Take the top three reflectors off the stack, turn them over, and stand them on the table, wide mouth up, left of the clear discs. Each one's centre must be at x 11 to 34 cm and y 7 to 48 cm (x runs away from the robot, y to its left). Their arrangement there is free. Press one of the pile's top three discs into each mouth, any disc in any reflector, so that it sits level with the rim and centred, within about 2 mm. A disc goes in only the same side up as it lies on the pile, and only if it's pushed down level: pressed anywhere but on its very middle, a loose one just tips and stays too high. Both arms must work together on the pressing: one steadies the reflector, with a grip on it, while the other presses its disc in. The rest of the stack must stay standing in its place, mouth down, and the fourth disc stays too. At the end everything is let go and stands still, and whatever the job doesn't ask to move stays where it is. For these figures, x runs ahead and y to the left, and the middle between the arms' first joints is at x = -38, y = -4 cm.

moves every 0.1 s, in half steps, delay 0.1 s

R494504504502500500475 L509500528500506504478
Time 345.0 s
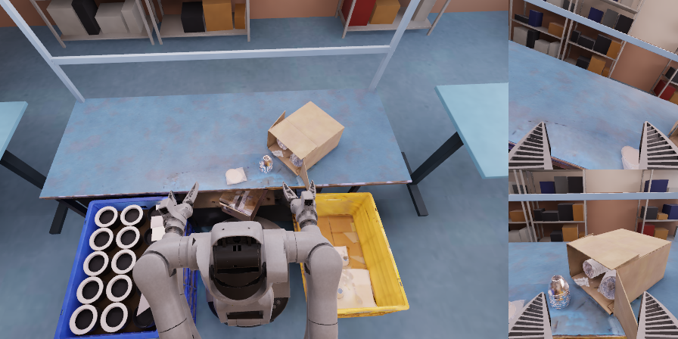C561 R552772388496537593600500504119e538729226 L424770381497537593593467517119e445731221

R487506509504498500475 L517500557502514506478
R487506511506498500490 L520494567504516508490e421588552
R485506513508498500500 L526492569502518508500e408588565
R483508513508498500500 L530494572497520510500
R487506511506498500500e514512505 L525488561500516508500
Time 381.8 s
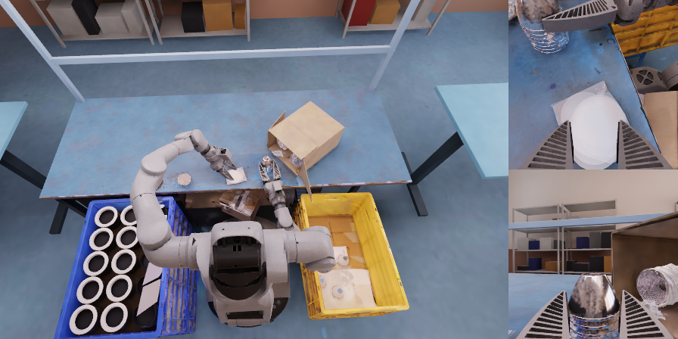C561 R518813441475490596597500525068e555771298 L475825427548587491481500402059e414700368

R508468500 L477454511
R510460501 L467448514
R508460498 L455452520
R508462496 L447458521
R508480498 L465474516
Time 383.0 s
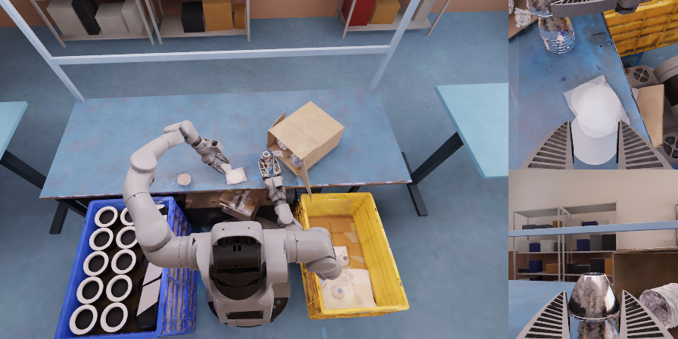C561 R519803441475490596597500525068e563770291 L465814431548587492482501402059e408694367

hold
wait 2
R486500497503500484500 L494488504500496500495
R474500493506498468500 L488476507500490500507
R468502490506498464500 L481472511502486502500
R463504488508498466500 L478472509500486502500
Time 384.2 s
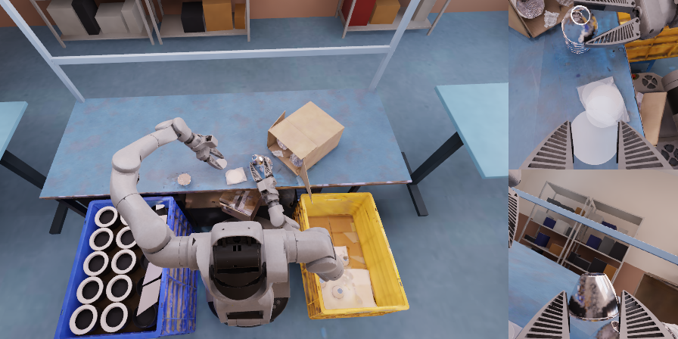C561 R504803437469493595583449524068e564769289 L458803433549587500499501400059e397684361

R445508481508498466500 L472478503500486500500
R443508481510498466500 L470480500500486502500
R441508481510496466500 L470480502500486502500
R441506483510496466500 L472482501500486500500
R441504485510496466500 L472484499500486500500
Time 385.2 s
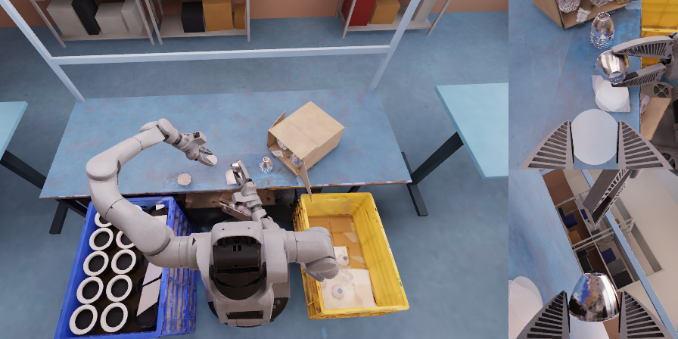C561 R477806428460497592533406511068e557770289 L446794432547587512522501403059e384677350

R441508485512494467500 L472492495500486500500
R443510487512496467500 L474494493498488502500
R443510487512496467500 L476494493498488502500
R445508489514496467500 L476496495500486500500e477506473
R446508489514494467500 L476500493500486500500e476508471
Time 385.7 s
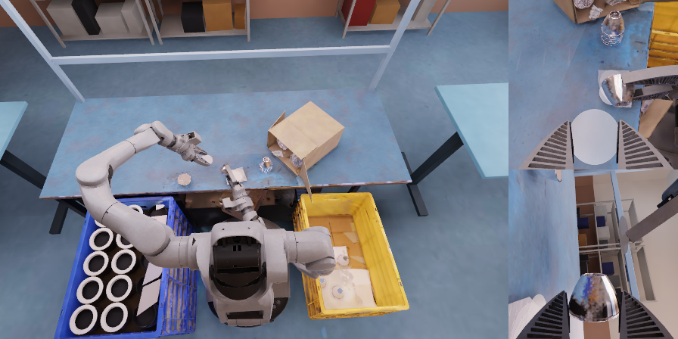C561 R463808424455498589502400499068e552771291 L441791432546587518533502406059e380675345

R448510489514494467500 L475510487498486502500
R450510489514496467500 L479508487498486500500
R452510491514496469500 L481504489500486500500
R452508491514494469500 L480502491500486500500
R454508492516494467500 L482504491500486500500
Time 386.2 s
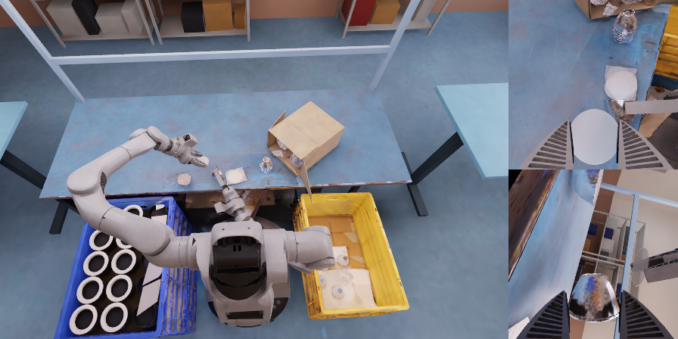C561 R451810421451501587472405485068e547771295 L436792429544587523544501410059e375676339

R458508494516494467500 L482506491500486502500
R460508494516494467500 L485508489498488502500
R462508494516494467500 L487508489498488500500
R464508496516494467500 L487510489500492500500
R466508496518494469500 L487514487
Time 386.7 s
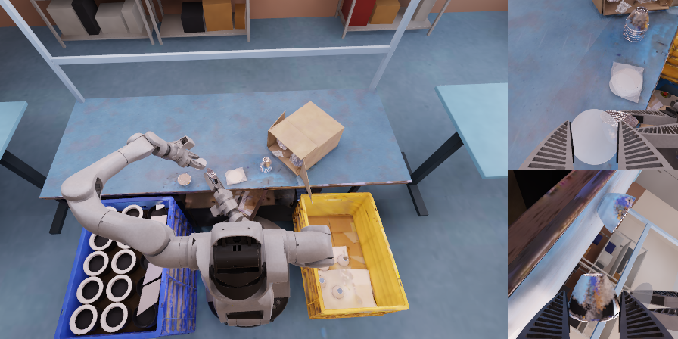C561 R441812419447504585446421470068e544771300 L433794427541587527553501415059e372677335

R468508498518494469500 L489518487
R470510496518494467500 L491522487
R474510499518494467500 L493524488
R476510499518494469500 L493524486
R476512499518492469500 L495524486
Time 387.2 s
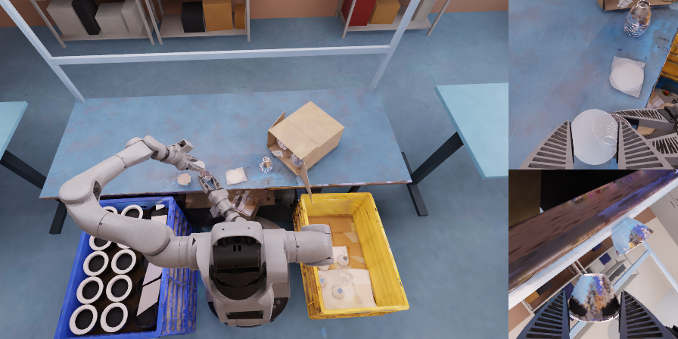C561 R434814418444505583429446455068e542770306 L431797425541587527554501416059e371678333

R478516497518492467500 L495526486
R482516499520492467500 L495528486
R484518499520492467500 L497530486
R486518501520492467500 L499532486
R488516501520492467500 L499534486
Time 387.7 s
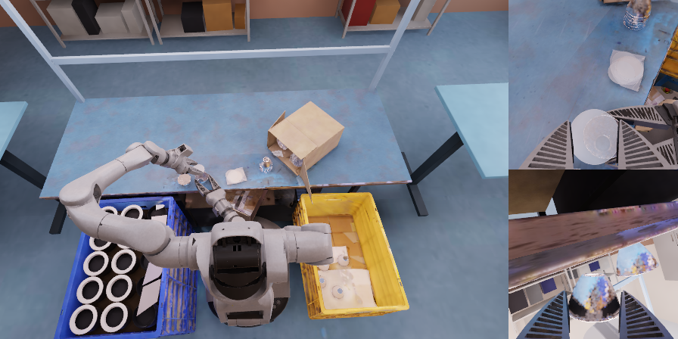C561 R429817417439507579422477442068e542769312 L430803422541587527554501416059e370680332

R496518502518494469500 L499532486
R498516502515494475500 L497530488
R498514502513494479500 L497526490
R500514502507498488500 L496522492
R500512500 L496518494
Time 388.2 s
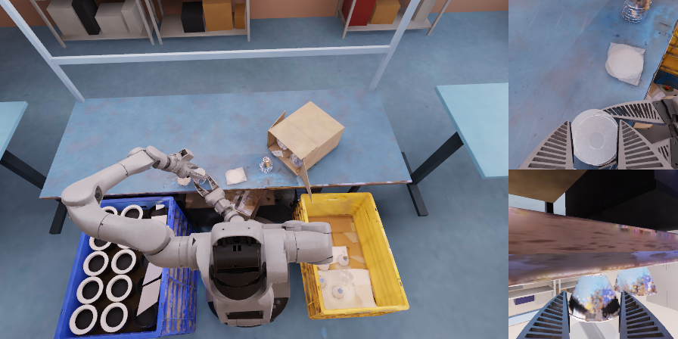C561 R429820417437509577422500437068e543768316 L430808420541587527554501416059e370682333

R496506498 L498518494e506496508
R496506496 L498518494e505496510
R496508494 L502502506
R496508494 L502506502
R496506496 L500508498
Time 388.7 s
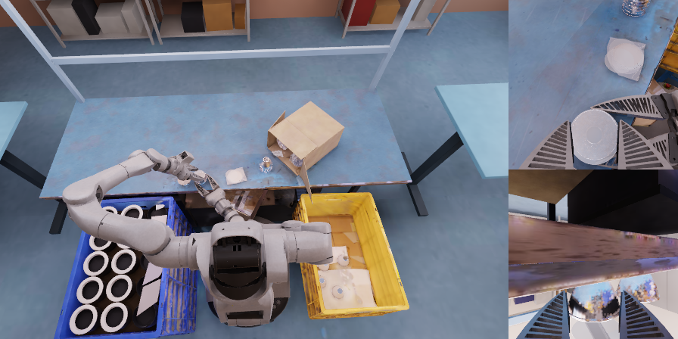C561 R429822417438509578422500437068e542768316 L430811419541587527554501416059e371682334

R496502496 L500506496
R496502498 L500506496
L500506496
L500506496
L500506496
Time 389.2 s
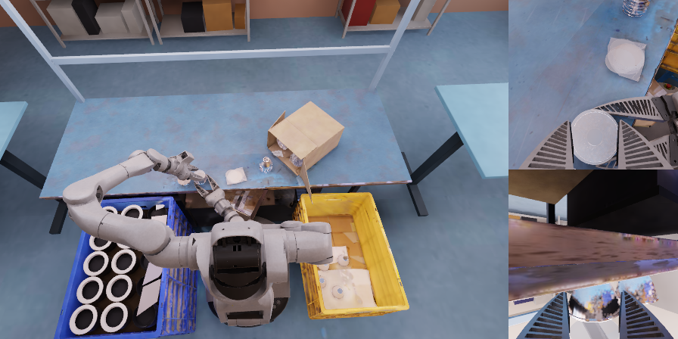C561 R428822417438509578422500437068e541768315 L430811419541587527554501416059e371682334

L500504498
hold
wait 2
L500508500
L502514502
L502516500
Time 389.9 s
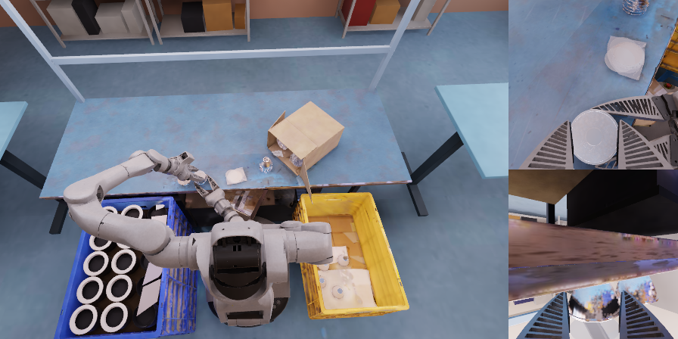C561 R428822417438509578422500437068e541768315 L430813419541587527554501416059e371683334

L502514500
L500512500
L500510498
L502506498
L502504500
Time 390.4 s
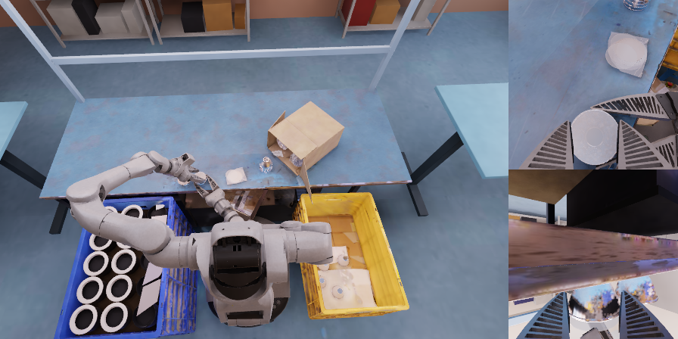C561 R428822417437509578422500437068e541768315 L430816419541587527554501416059e372684336

hold
L500502500
L500500500500500500514
L500500500500500500509
L500500500500500500505
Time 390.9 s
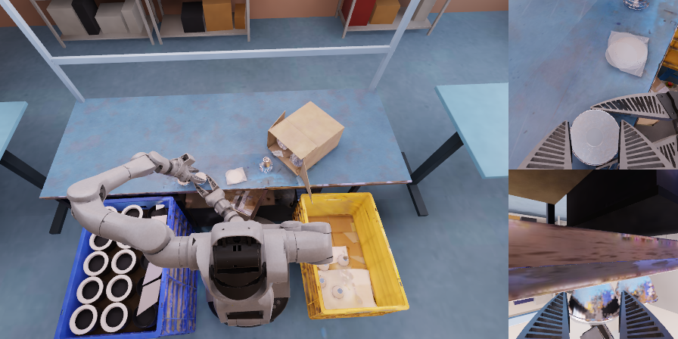C561 R428822417437509578422500437068e541768315 L430816419541587527554501416068e372684336

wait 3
L500494500
L500490500
L498486500491494512500e517472523
L494486500481486523500e536460548
L499476510480488529495
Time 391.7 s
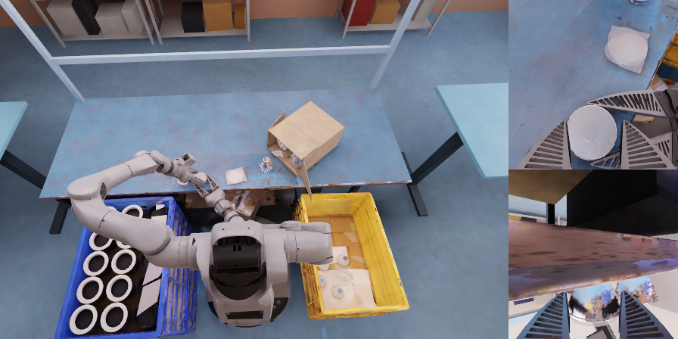C561 R428822417437509578422500437068e541768315 L430815418533592522558499419068e376681341

L500484504478488529495
L496490502476488531494
L496492504478488531494
L498496502478488529494
L498502496476486529494
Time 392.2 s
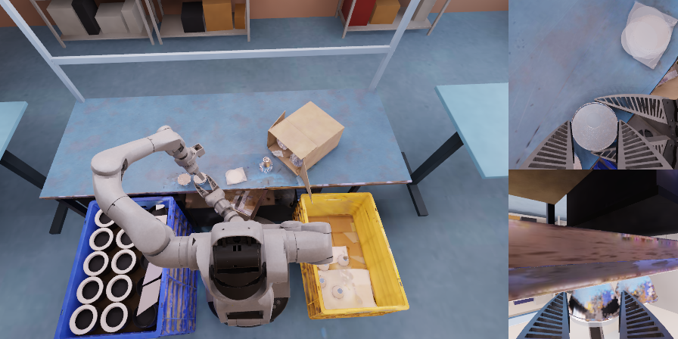C561 R428822417437509578422500437068e541768315 L429813419507600505569499427056e392675356

L502502498485492517494
L506502498496500506494
L500500496500500502494
L498500496500500502494
L500498498498500500494
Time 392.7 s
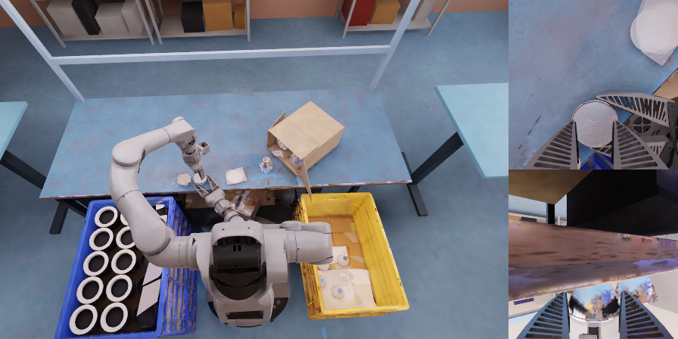C561 R428822417437509578422500437068e541768315 L429813419498600500571501430043e403676363

L500498498498500500494
L498500500500500500494
L498500500500500500494
L500500500500500500494
L500500500500500500494
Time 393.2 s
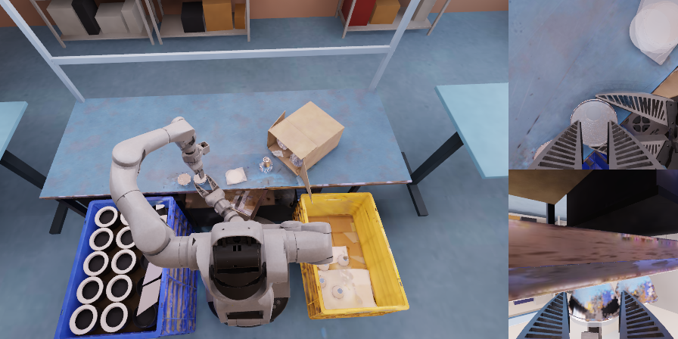C561 R428822417437509578422500437068e541768315 L429813418499600499571500430030e403676363

L500500500500500500494
L500500500500500500494
L500500500500500500494
L500500500500500500494
L500500500500500500494
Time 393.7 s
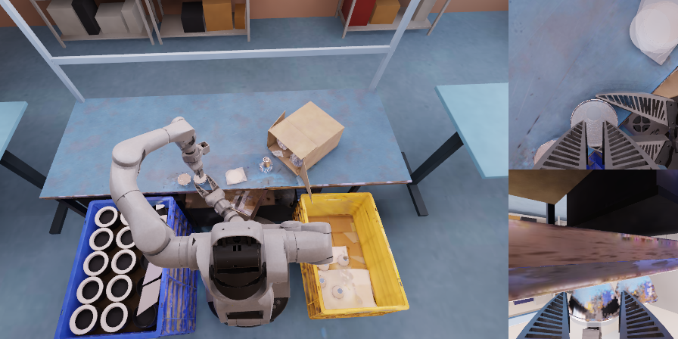C561 R428822417437509578422500437068e541768315 L429813418499600499571500430019e403676363

L500500500500500500494
L500500500500500500495
hold
hold
hold
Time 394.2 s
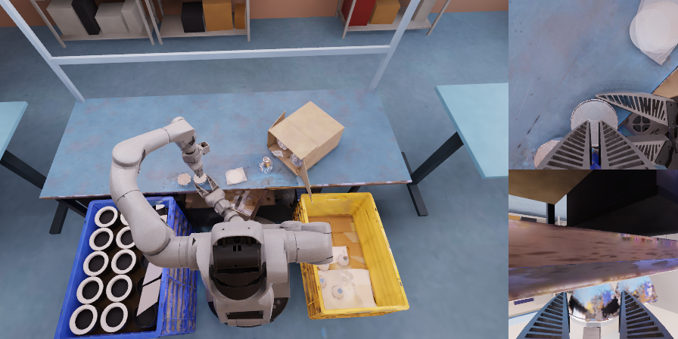C561 R428822417437509578422500437068e541768315 L429813418499600499571500430010e403676363

L500508500
L500516500
L500512502
L500512502
L500514502e516492505
L500512500e518488507
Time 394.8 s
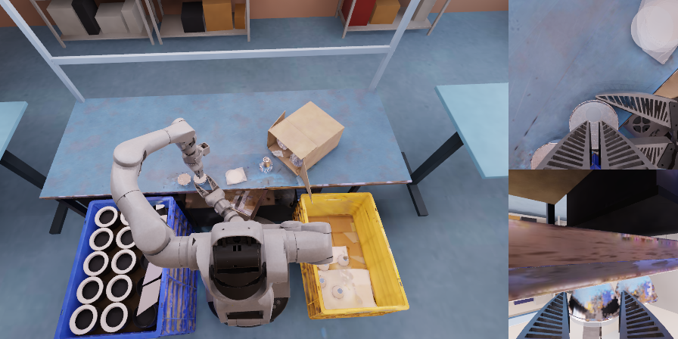C561 R428822417437509577422500437068e541768315 L428817417498600498571499430010e403677364

L505498512
L505502512
L502506506
L500508502
L500508502
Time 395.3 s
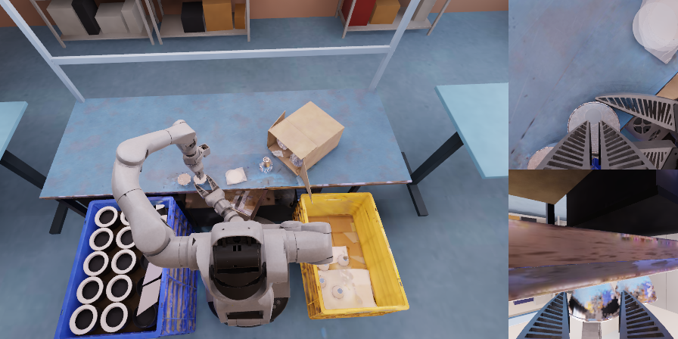C561 R428822417437509577422500437068e541768315 L429818418499600499571500430010e406676365

L500506502
L500504502e512492503
L500504502e512490503
hold
hold
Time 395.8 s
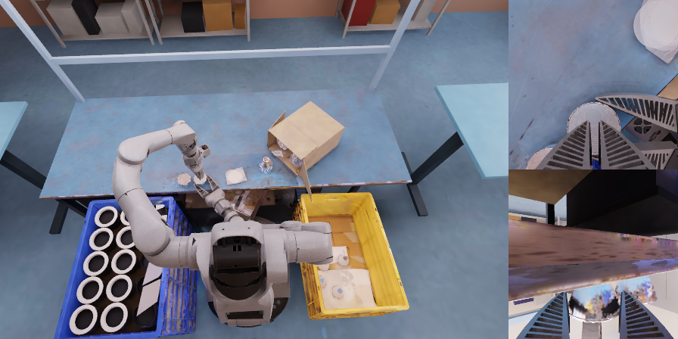C561 R428822417437509577422500437068e541768315 L429819418499600499571500430010e407675365

hold
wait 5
R502500500500500500526 L500476502502506496500
R502500500500500500526 L500450504502512492500
R510488493491504512516 L501436510504514492540
R517474485483506525500 L501436514506514492540
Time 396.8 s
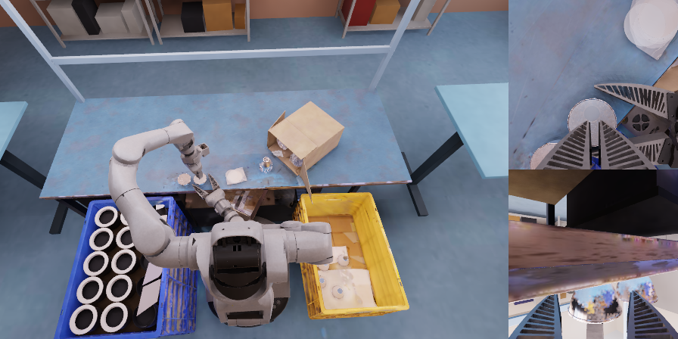C561 R429822416438510578422496438092e543768314 L429812418502600499566498425027e404671363

R529470487480508531500 L503442512505514490540
R537468490480508533500 L503446514505512490539
R541470490480508533500 L505450516506512492528
R544470492480510531500 L505454514506514492512
R550472497480510531500 L507458514505514490500
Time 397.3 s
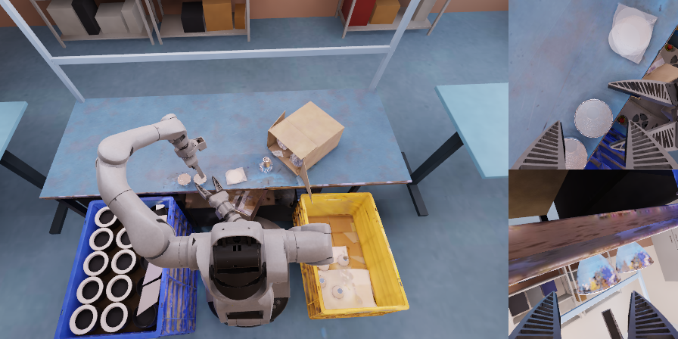C561 R435816413440508580423466446093e550770309 L429801419508600501557496418082e399663358

R552472497480508533500 L507462514505514490500
R558474499482508533500 L509466517504514492500
R560474501482508533500 L511470515504514492500
R562476503482510531500 L511474515505514490500e485500489
R564476503484510531500 L513478515505514490500e484502491
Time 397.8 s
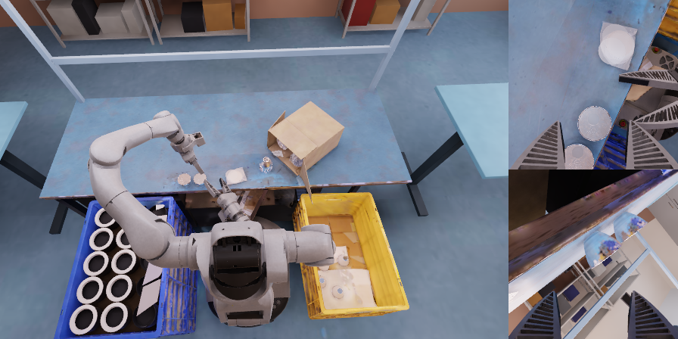C561 R450810412444507583436434462093e561769302 L432792422516599503545495411083e397660355

R564478505484508533500 L517484511503512490500
R566480505484508533500 L515488511502512492500
R568480508484508531500 L515490511502514492500
R568482508484508531500 L518494509502514492500
R566484507486508533500e532490468 L520498509504514492500
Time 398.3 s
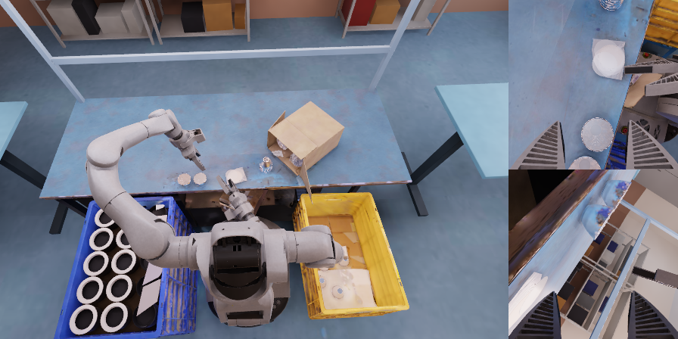C561 R466806413449504586457412479093e571767296 L436789425524597503533494406083e395661354

R564488505484506533500e530490466 L522500509504514492500
R560492503484506531500 L522502507503514490500
R560492503484506531500 L524502507503514490500
R560492507484506533500 L526504507502514492500
R558492507486506533500 L528506507502514492500
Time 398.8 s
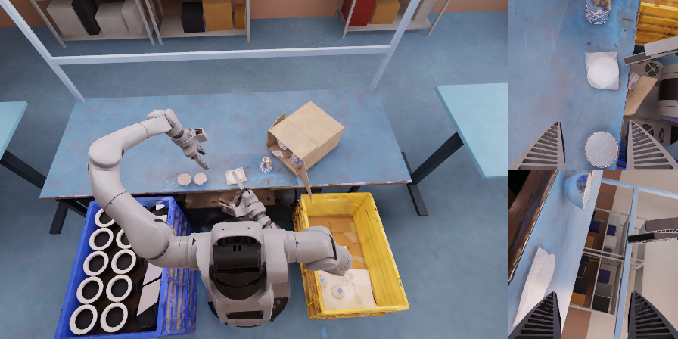C561 R481804415453503588485401495093e578765290 L441789427531595502521495402083e395663355

R556494507488504533500 L530510506502516492500
R554494509486504533500 L530512506502516492500
R554494511486506531500 L532514504502514492500e499528510
R552494509488506533500 L532516502502514492500e499530510
R548496509488504533500 L528524497501514490500
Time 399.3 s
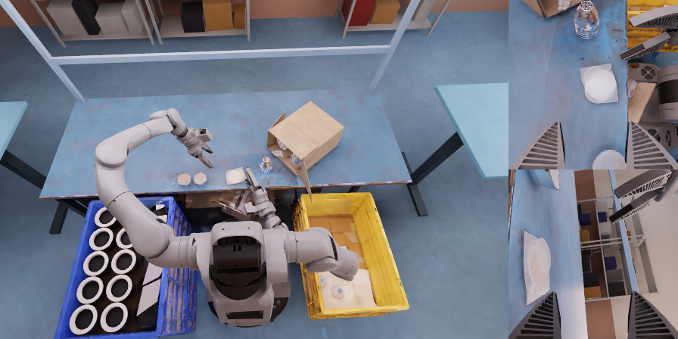C561 R495804417458500591517402508093e583762286 L449792429538593500508497400083e397668358

R548500511488504533500 L530522500503514490500
R547500513488504533500 L532522500502514492500
R545502512488504533500 L532522500502516492500
R543502512488506533500 L532522498502516492500
R541502512488506533500 L532524498502514492500
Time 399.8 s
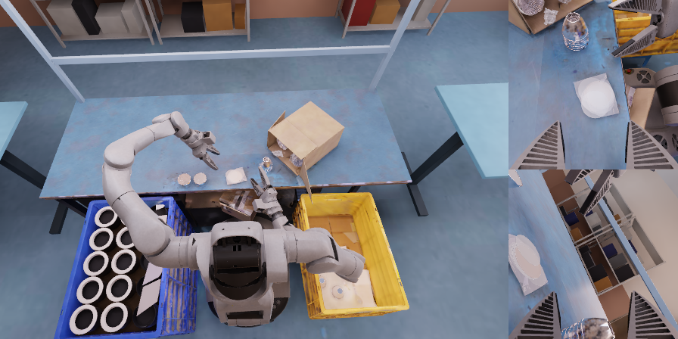C561 R507806420461499592547414519093e586760285 L457797430544590497496499400083e399675361

R537502514490504534500 L532526498502514492500
R535502514490504534500 L530528496502516492500
R533500516490506534500e486508495 L530530494502510496500
R531500516492506536500e480510497 L530530494
R524510507490504536500 L528530495
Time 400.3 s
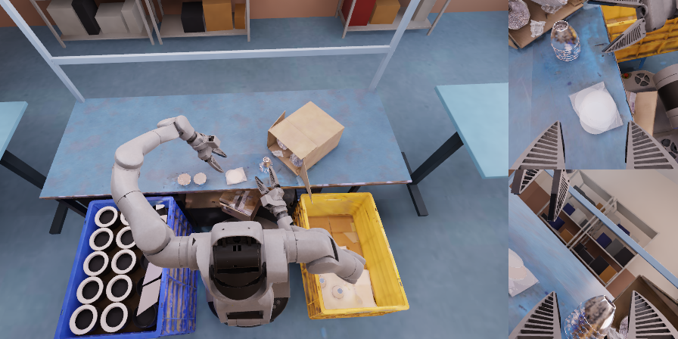C561 R515808422466498594572435524093e584761285 L464803430548587495487502401083e403682364

R523506511490504536500 L524530495
R523502515492504536500 L522532495
R519502515494504536500 L522532497
R517504515492504536500 L520532497
R511504511492502536500 L518530497
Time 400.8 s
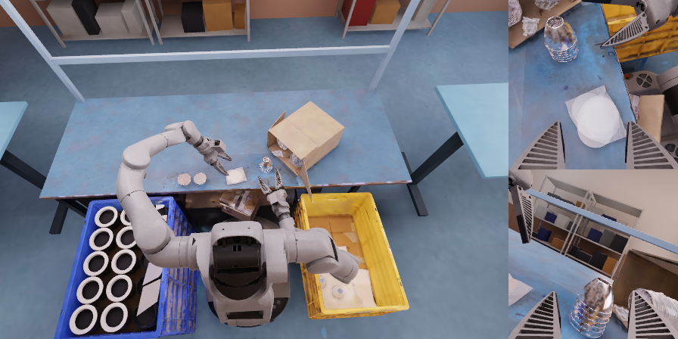C561 R521812424471496596588461526093e580763286 L469810429548588495487501401083e407686366

R502500506497500520500 L512520497
R500502504497500518500 L508518496
R502506504495502522500 L508518498
R500504504497502522500 L508518498
R498500504499500514500 L508510500
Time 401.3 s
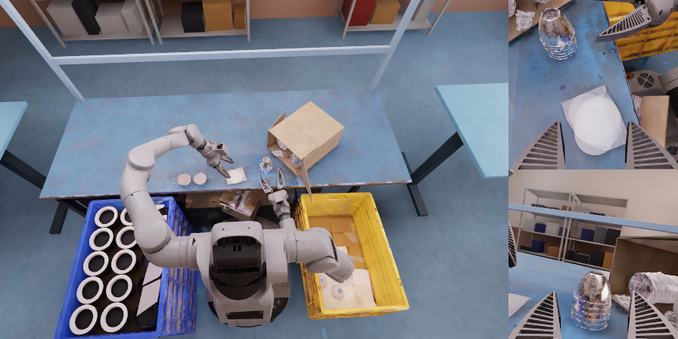C561 R523814425474495596596484525093e575766287 L471816428548588495487501401083e409690367

R498498504499500510500 L506508500
R500500504497500512500 L504510500
R498500502497500512500 L504510500
R498500502499500512500e480506499 L504510500
R498500502499500512500e478506499 L504510500e500516500
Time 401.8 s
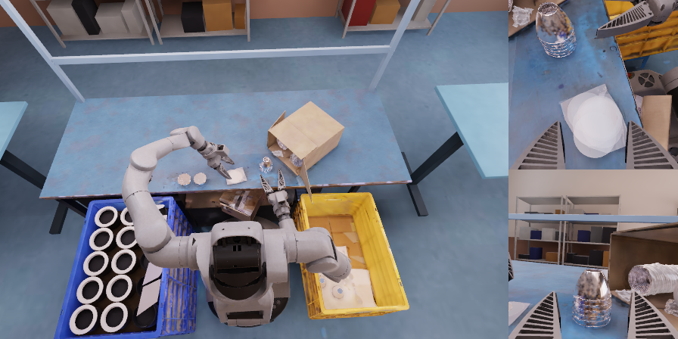C561 R523815425474495597597495525093e572767287 L472818428548588495487501401083e410692368

R504498506499502512500 L504510500
R502498504500500506500 L498510496
R502494504 L496504498
R502494506
R502494504
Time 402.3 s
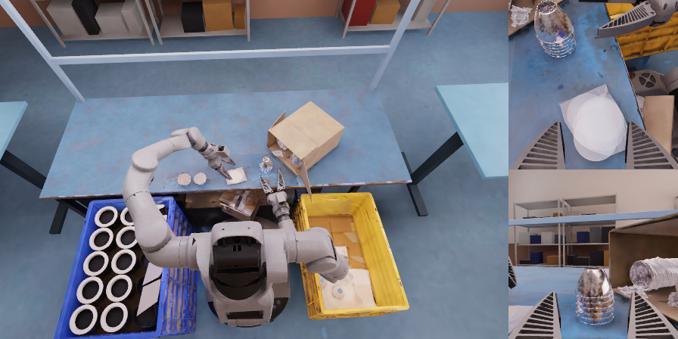C561 R523816425475495597597500525093e570767287 L472819428548587495487501401083e410693368

R502494504
R502494504
R502496504
R502496502
hold
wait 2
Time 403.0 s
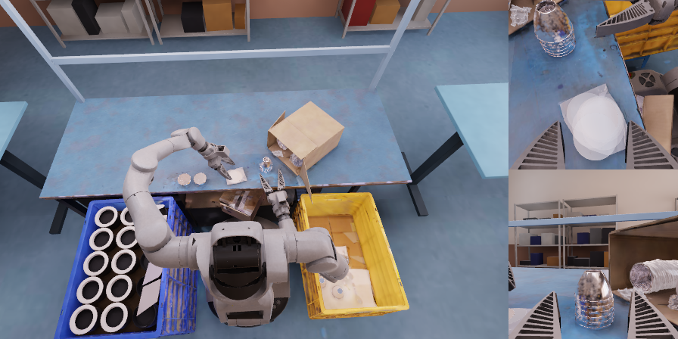C561 R523815425475494597597500525093e569768288 L472819428548588495487501401083e410693368

hold
R497506516 L498508498500500500492
R492510532 L494516498500500500492
R488504541 L496520496
R484502539 L500520496
R485502523 L502512498
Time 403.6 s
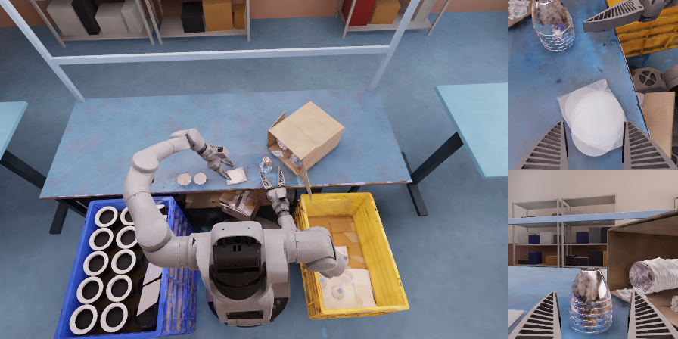C561 R523817432476494597597499524093e566769292 L470823428548588495487501401074e410695367

R485500519 L504510498
R485502521 L504510498
R485502523 L504510498
R487502511 L506506498
R488502507 L506504498
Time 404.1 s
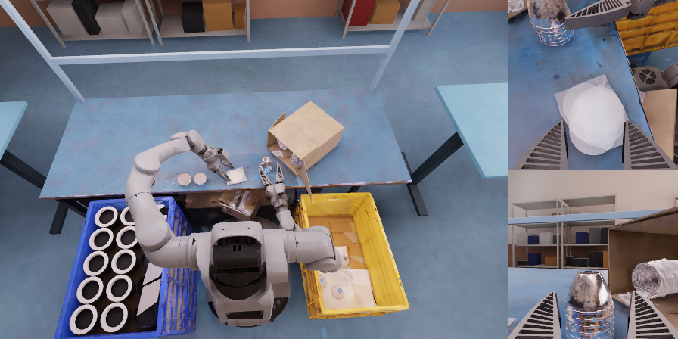C561 R522816437476494597597499524093e563770297 L470825428548588495487501401074e411697368

R487504509 L506504500
R487506511 L506504500
R487506509 L506504498
R490504503 L506502498
R490504503 L506502500
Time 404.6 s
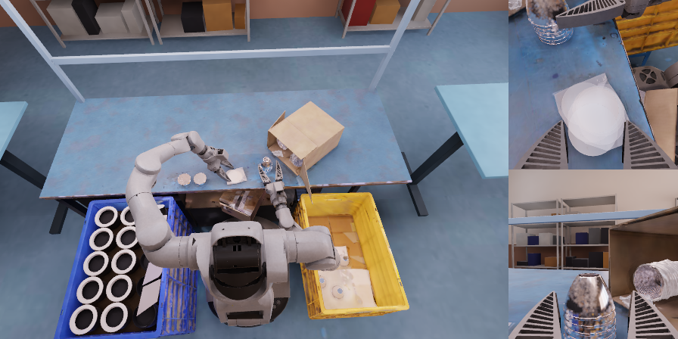C561 R521816440476493597597500524093e562770299 L470826428548588495487501401074e412698368

R488506505 L506502500
R488506505 L506500500
R490506503 L506500500
R490506501 L506500500
R490506499
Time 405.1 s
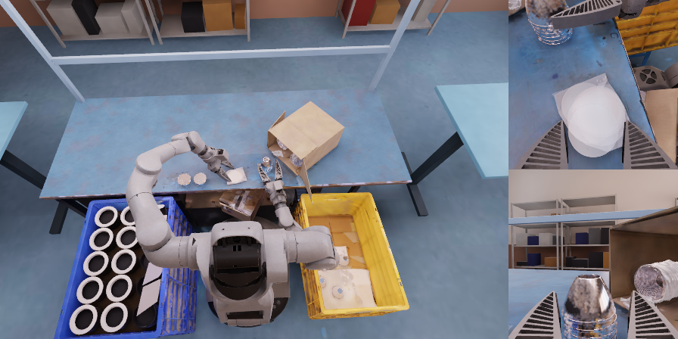C561 R521816441476493597597500524093e561770300 L471826428548588495487501401074e412698368

R490506497
R492506498498500500490 L500500500500500498490
R492506498498500500490 L500500500500500498490
R496504498500500500481 L498502500498500500487
R496502498500500500481 L500500500498500500493
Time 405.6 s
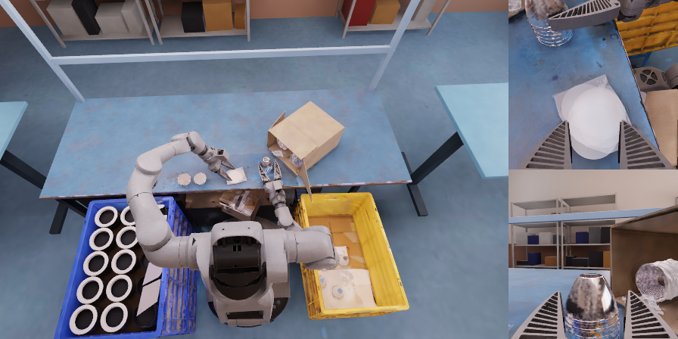C561 R520817441476494597597500524074e561770300 L470827428548587495487501401060e412699368

R498496500500500500484
R498498500500500500490
R502506498500500500490
R500504498500500500491
R496496500
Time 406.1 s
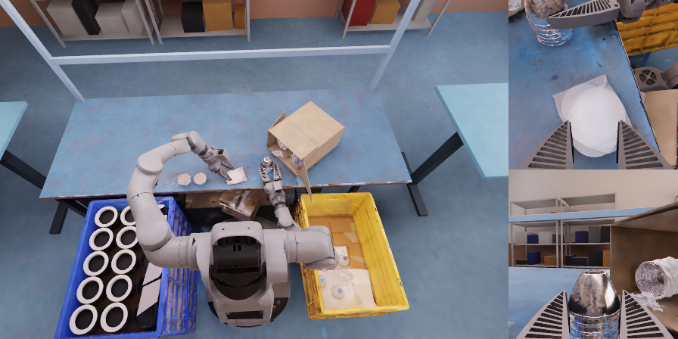C561 R520817441476494597597500524068e560770300 L471826428549587494487501401059e413699368

R498496500
hold
hold
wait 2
R500490500500500500507 L496484500
R500478500 L494470502
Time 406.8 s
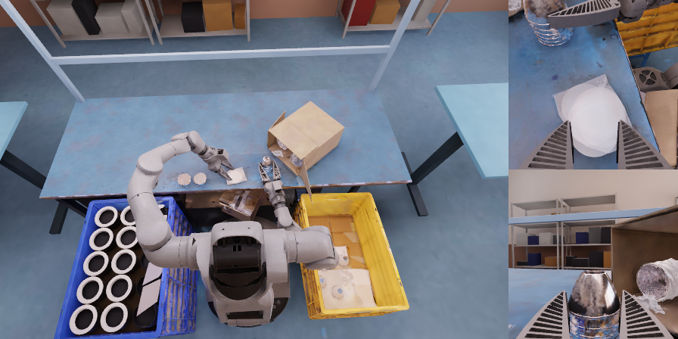C561 R519816441476494597597500524068e562770299 L471826427549587494486500401059e412698368

R502464500 L477454511
R506456502 L465450514
R510454503 L451454519
R508458502 L445460523
R508474502 L463476518
